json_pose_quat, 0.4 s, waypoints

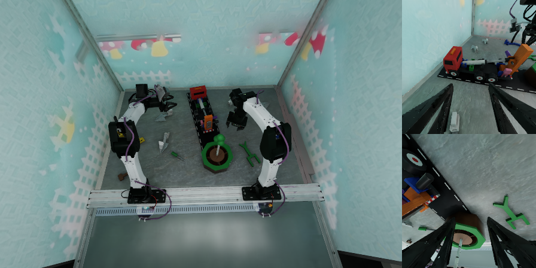R 342 -176 121, -3 13 -99, -33 -94 -11, 53. L 504 164 172, 36 -86 -36, -92 -39 3, 59. Camera -148 6 953, 48 0 -88, -2 -100 -1
{"right": {"position": [0.342, -0.176, 0.121], "rotation": [0.061, -0.984, 0.165, 0.027], "gripper": 0.053}, "left": {"position": [0.504, 0.164, 0.172], "rotation": [0.321, 0.693, -0.448, 0.465], "gripper": 0.059}}

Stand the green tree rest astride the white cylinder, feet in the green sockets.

{"right": {"position": [0.318, -0.222, 0.097], "rotation": [-0.036, -0.993, -0.002, 0.111], "gripper": 0.058}, "left": {"position": [0.481, 0.175, 0.163], "rotation": [0.374, 0.767, -0.370, 0.368], "gripper": 0.060}}
